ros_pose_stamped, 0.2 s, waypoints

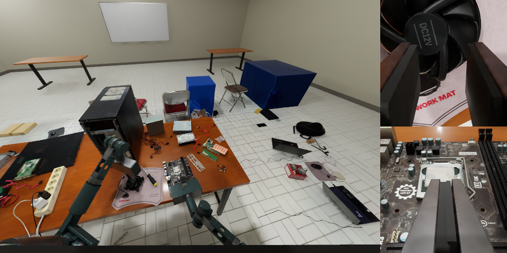R 517 60 64, 88 31 -36, 33 -94 -1, 0. L 492 333 121, 3 0 -100, -36 -93 -1, 21. Base. Camera 104 0 790, 78 0 -63, 0 -100 -1
right_pose: {position: {x: 0.5170, y: 0.0595, z: 0.0637}, orientation: {x: -0.813, y: -0.133, z: -0.558, w: 0.100}}
right_gripper: {position: 0.0000}
left_pose: {position: {x: 0.4917, y: 0.3331, z: 0.1214}, orientation: {x: -0.983, y: 0.182, z: -0.016, w: 0.001}}
left_gripper: {position: 0.0208}
base: {forward: 0.0000, left: 0.0000, turn_left: 0.000}

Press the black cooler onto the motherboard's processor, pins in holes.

right_pose: {position: {x: 0.5173, y: 0.0589, z: 0.0594}, orientation: {x: -0.813, y: -0.135, z: -0.558, w: 0.098}}
left_pose: {position: {x: 0.4896, y: 0.3337, z: 0.1156}, orientation: {x: -0.981, y: 0.194, z: -0.012, w: 0.001}}
left_gripper: {position: 0.0196}
base: {forward: -0.0001, left: 0.0002, turn_left: 0.001}
